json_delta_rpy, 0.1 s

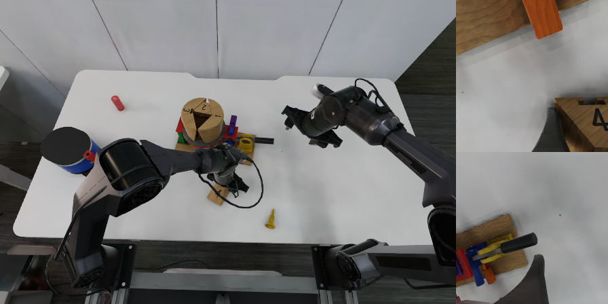R 326 -216 205, 29 5 -96, -50 -84 -20, 71. L 242 -2 16, 9 -4 -100, -51 -86 -1, 55. Camera -12 3 765, 44 -2 -90, 0 -100 2

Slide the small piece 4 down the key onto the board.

{"left": {"position": {"x": 1.3, "y": 0.5, "z": 11.4}, "rotation": {"roll": -0.2, "pitch": -0.1, "yaw": 0.0}, "grip": 0.13}}
